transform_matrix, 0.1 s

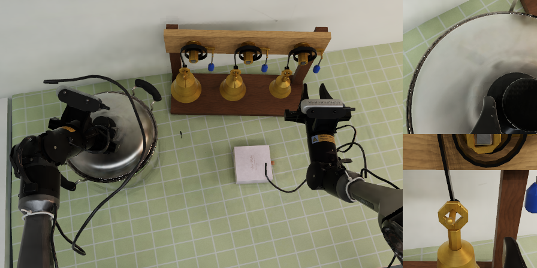R 457 -247 159, 97 -17 -18, -17 -99 2, 32. L 421 241 203, 48 -27 -83, -50 -87 0, 58. Camera 95 74 987, 33 -5 -94, -15 -99 0
right matrix: 0.176 -0.166 0.970 0.457 -0.015 -0.986 -0.166 -0.247 0.984 0.015 -0.176 0.159; gripper: 0.032
left matrix: 0.719 -0.499 0.483 0.421 -0.417 -0.866 -0.274 0.241 0.555 -0.005 -0.832 0.203; gripper: 0.058

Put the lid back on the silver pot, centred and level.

right matrix: 0.173 -0.166 0.971 0.457 -0.016 -0.986 -0.166 -0.247 0.985 0.013 -0.174 0.159; gripper: 0.033
left matrix: 0.720 -0.498 0.484 0.404 -0.420 -0.867 -0.267 0.252 0.553 -0.011 -0.833 0.234
